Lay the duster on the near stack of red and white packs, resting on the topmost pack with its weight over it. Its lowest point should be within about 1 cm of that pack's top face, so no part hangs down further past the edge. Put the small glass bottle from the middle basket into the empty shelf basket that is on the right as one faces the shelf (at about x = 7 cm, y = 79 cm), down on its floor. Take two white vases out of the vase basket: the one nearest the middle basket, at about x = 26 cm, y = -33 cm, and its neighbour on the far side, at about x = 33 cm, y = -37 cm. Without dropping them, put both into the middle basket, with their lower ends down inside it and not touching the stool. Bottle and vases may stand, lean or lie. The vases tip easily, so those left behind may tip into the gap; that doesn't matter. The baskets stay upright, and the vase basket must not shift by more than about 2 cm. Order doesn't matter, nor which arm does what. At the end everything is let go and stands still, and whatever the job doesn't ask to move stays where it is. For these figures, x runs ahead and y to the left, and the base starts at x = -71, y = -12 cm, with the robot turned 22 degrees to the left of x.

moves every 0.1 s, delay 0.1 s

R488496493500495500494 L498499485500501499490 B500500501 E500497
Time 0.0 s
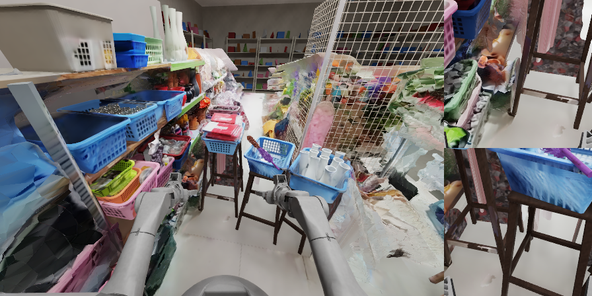C531 R562663412496563578600503503119e555605264 L450664412499565576600500501118e441605265 E500530

R475491486501489501493 L497497470500501499489
R464489477500484501487 L494500454499502498482
R460489473500482501492 L495501446498503497489
R457488471500481502489 L492501441498502498484
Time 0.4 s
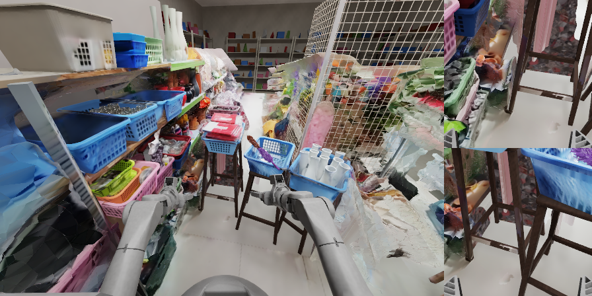C531 R548657406480561576597504522103e562607259 L449661397503564577600498499095e438606251 E500530

R457488470500480502493 L494500440498503498489
R457487471500480501488 L495501439498503498483
R457487471499480501492 L494501440498503498489
R456486471499480501489 L495500440498503498485
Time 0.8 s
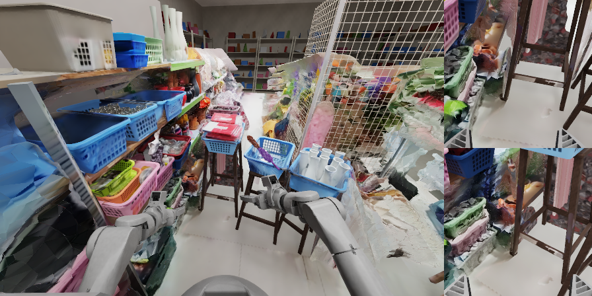C531 R532652395460560569589507546089e571607256 L447660377507565576600495496074e435604232 E500530

R457484473500481501494 L494499441498503498490
R461484477500482501500 L496498446498502498500
R465485480500483501500 L496499452499502498500
R473487485501487501500 L498499463
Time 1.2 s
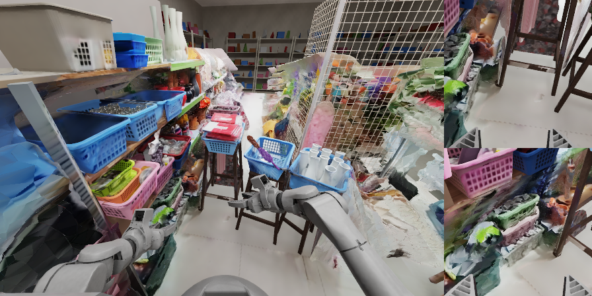C531 R515647384442560555573509567080e579606258 L444659356511566574599492492060e432598212 E500530

R478488489501490501500 L498500470499502499500
R487493494500495501500 L501499484
R495496499 L501499494
R498498500 L502498500
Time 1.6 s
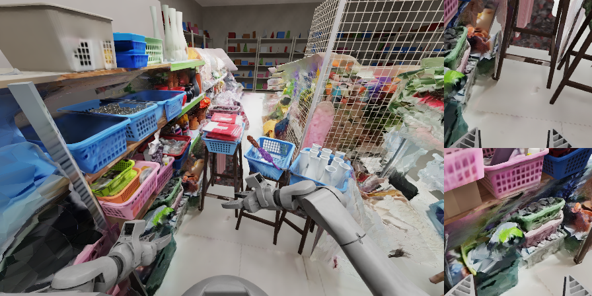C531 R509644380436560548565509575080e582605260 L443659346513567573599491491060e432592202 E500530

R498498500 L501499500
R498498500 L501499501
R498499499
hold
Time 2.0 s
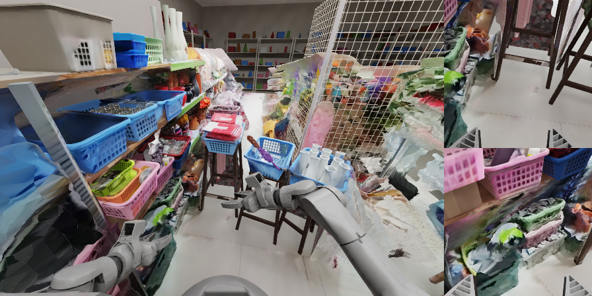C531 R509643380436559548565510575080e582605261 L443658346513567573599491490060e431592203 E500530

B505500497
B510500493
B515500491
B519500489
B520500488
B521500488
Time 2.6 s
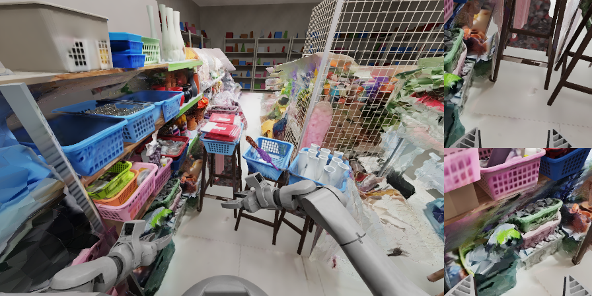C530 R512641378436559549566510574080e584603258 L446656345514567573599491489060e432590202 E500530

B521500488
B521500488
B521500488
B521500488
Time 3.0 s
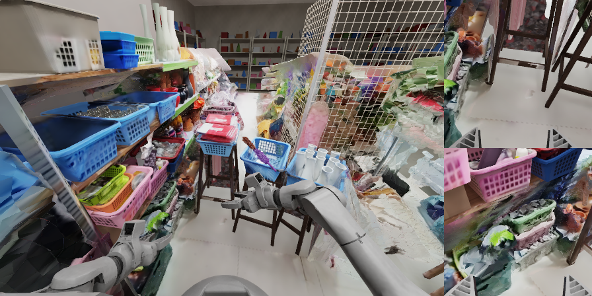C531 R512643378436559549566510574080e584604257 L447658345514567573599491489060e433591201 E500530

B521500488
B521500488
B522500488
B522500488
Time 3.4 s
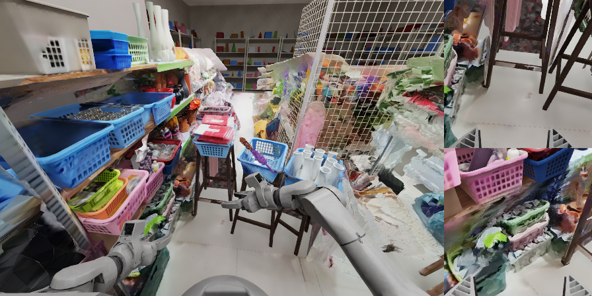C530 R507640379436559549567510574080e579602259 L442655347515567573599491489060e427589203 E500530

B522499488
B522499488
B521499488
B521499488
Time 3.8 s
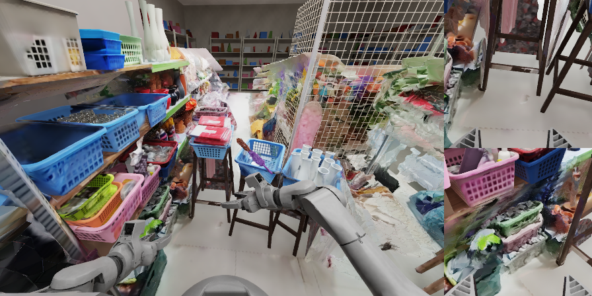C530 R511642380436559549566510575080e583603260 L445657347514567573599491489060e432591203 E500530

B521498488
B521498488
B521498488
B522498488
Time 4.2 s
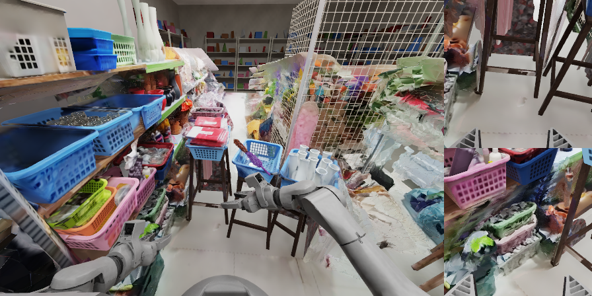C530 R509642380436559549566510574080e580603260 L443657347514567573599491489060e429591203 E500530

B522498488
B522498488
B522498488
B521498488
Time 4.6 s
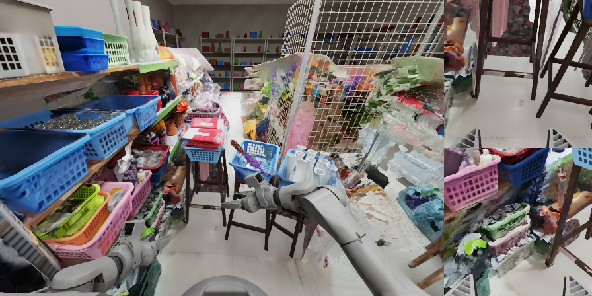C530 R505640378436559549566510574080e577601258 L439655345514567573599491489060e426589202 E500530

B521498487
B521498488
B521498487
B522498488
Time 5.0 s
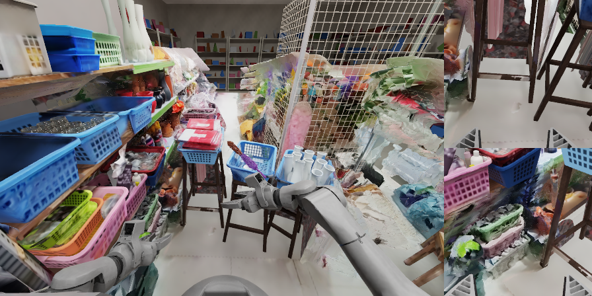C530 R507642380436559550567510574080e579603259 L442657347515567573599491488060e427590204 E500530

B522498488
B522499488
B522499488
B522499487
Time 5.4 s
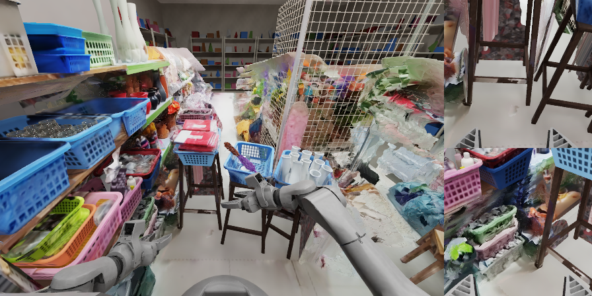C530 R510643382437559550567510574080e581604261 L444658350515567573599491488060e429591206 E500530

B522498488
B522498488
B521498488
B521498488
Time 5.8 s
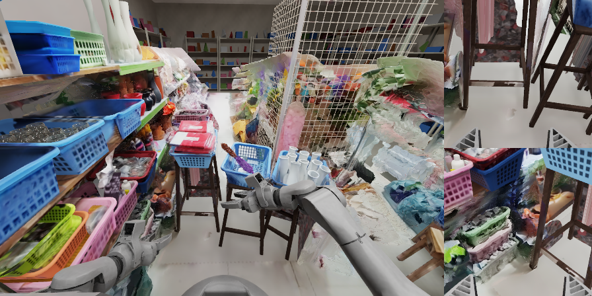C530 R509642379436559549566510575080e581604259 L444657346514567573599491490060e430591202 E500530

B521498488
B522498488
B522498488
B522498488
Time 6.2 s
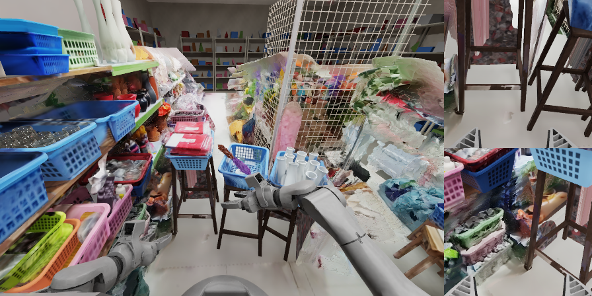C530 R508642378436559549566510574080e580604258 L443657346514567573599491489060e429591202 E500530

B522498488
B522498488
B522499488
B522499488
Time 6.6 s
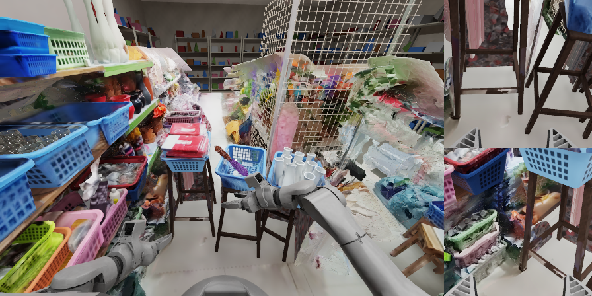C530 R507640381436559549566510574080e579601261 L441655348514567573599491489060e428588204 E500530

B522499488
B522498488
B521498488
B521498488
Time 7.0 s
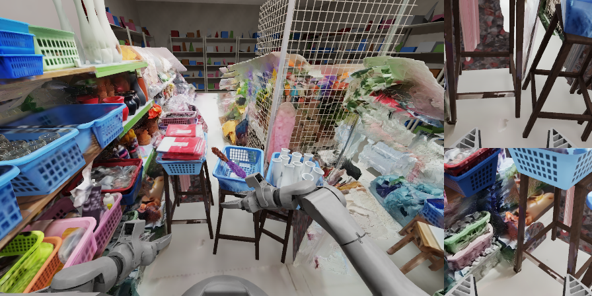C530 R508638381437559550567510573080e578599260 L442653349515567573599491488060e426586206 E500530

B521498488
B522498488
B522498488
B522498488
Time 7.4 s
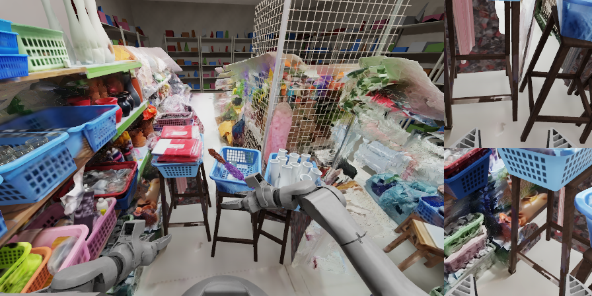C530 R507644374437559550567510574080e578605253 L441659342515567573599491488060e426592199 E500530

B522499488
B522499488
B522499487
B522498488
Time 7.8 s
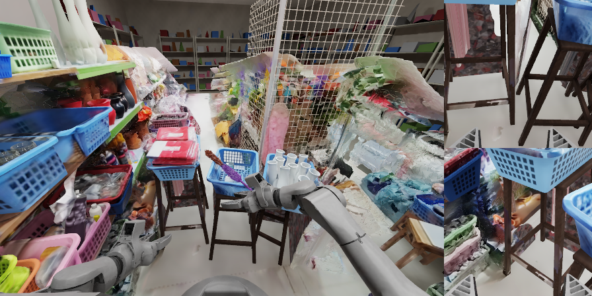C529 R511640379436559549566510575080e583601259 L446655346514567573599491490060e432589202 E500530

B522498488
B522498488
B522498488
B522499488
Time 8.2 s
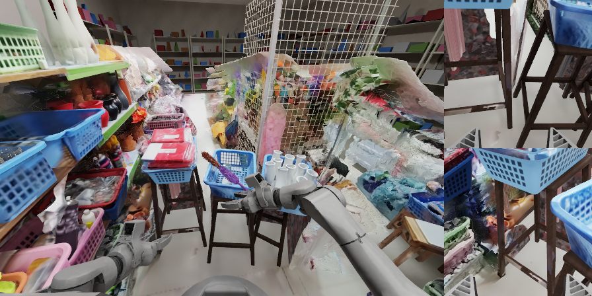C530 R509640379436559549566510574080e581602258 L444655346514567573599491489060e430589202 E500530

B522499488
B522499488
B522498488
B522498488
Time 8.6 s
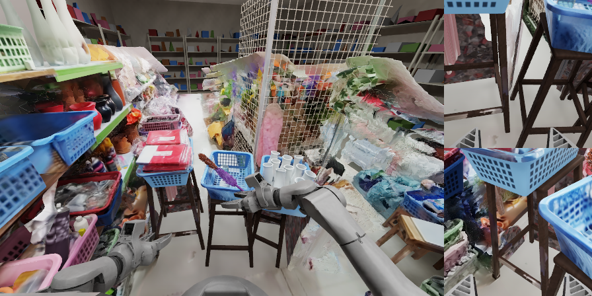C531 R510644378436559549566510574080e582605258 L445659345514567573599491489060e431592201 E500530

B522498488
B522498487
B522499488
B522499488
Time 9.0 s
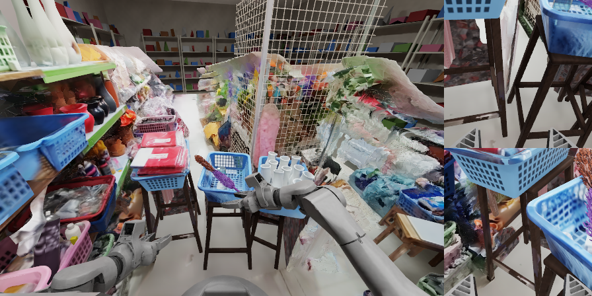C530 R508640379436559549567510574080e580602258 L443655346515567573599491489060e428589202 E500530

B522499488
B522499488
B522498488
B522498488
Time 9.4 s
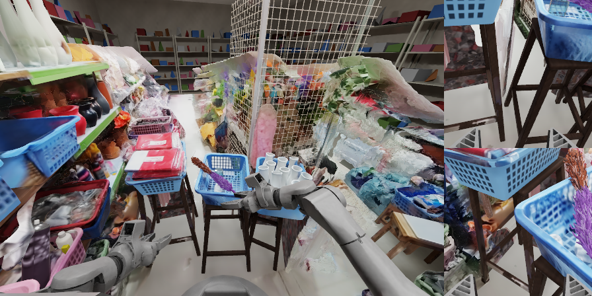C530 R506642383436559549566510574080e578604262 L441657350514567573599491489060e427591206 E500530

B522498488
B522499488
B522499488
B522499487
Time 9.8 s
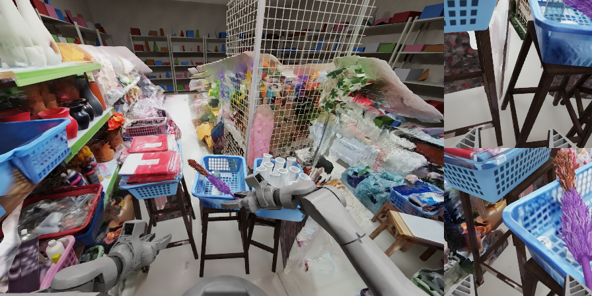C530 R508640381437559550567510574080e579601260 L442655349515567573599491488060e427588205 E500530

B522499487
B522498488
B522498488
B522498488
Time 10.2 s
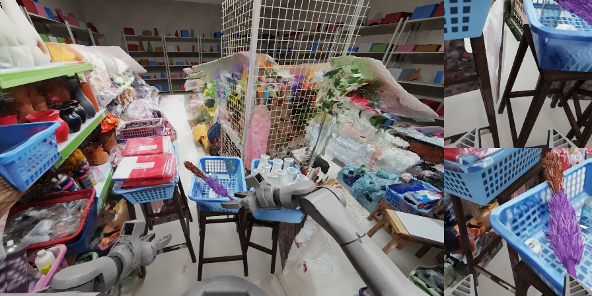C530 R512641377436559549566510575080e585603257 L447656344514567573599491489060e434590201 E500530

B522499488
B522499488
B522499488
B522499488
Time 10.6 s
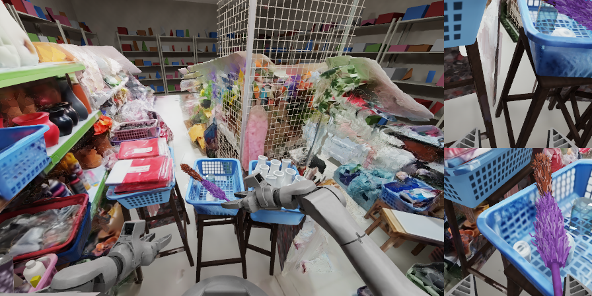C530 R508641377436559549567510574080e579603257 L442656345515567573599491489060e428590201 E500530

B523499487
B523499488
B523499488
B522498488
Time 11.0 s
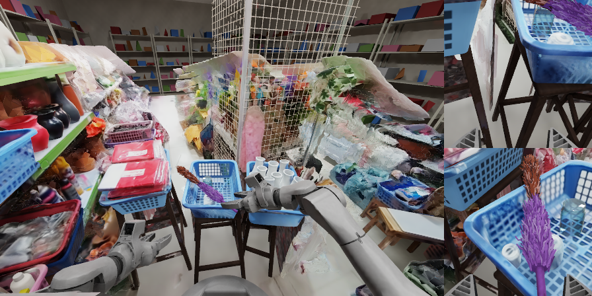C530 R507641379436559549566510574080e579602258 L442656346514567573599491489060e428589202 E500530

B522498488
B522498488
B517499491
B512499495
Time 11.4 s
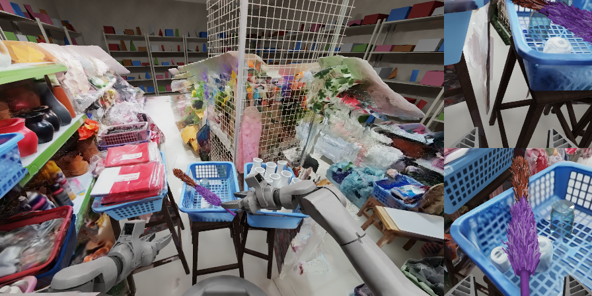C530 R508644376436559549566510574080e580606255 L442659343514567573599491489060e429593198 E500530

B508499497
hold
hold
hold
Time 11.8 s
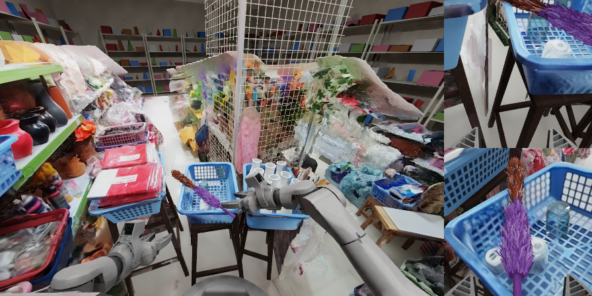C530 R508641380436559549566510574080e580602260 L442656347514567573599491489060e429589203 E503530

E625508
E625508
E581505
E520504
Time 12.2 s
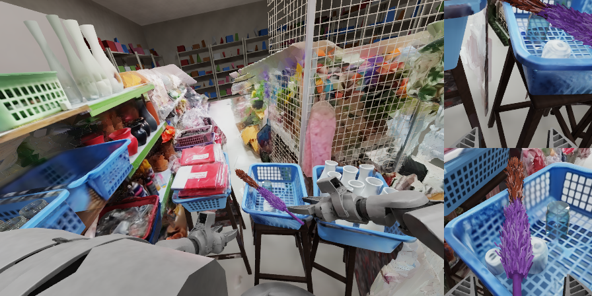C528 R553643371455559567586510550080e583604235 L481658361537567565590491458060e422591229 E522530

hold
hold
R492507511500499500500
R483514523
R481521535
